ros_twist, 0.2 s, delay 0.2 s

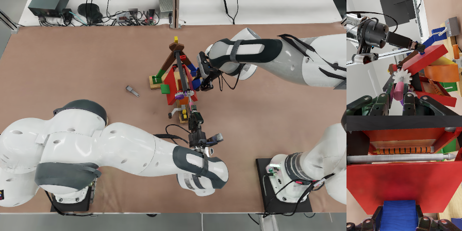R 406 -93 160, -7 49 -87, 98 18 3, 51. L 246 -60 222, 99 11 5, 3 20 -98, 16. Camera -53 19 934, 35 1 -94, 0 -100 -1

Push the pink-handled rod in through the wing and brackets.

right_twist: {linear: {x: -0.006, y: 0.002, z: 0.003}, angular: {x: -0.01, y: 0.01, z: 0.00}}
right_gripper: {position: 0.011}
left_twist: {linear: {x: -0.002, y: 0.001, z: 0.000}, angular: {x: 0.00, y: 0.00, z: 0.00}}
left_gripper: {position: 0.000}
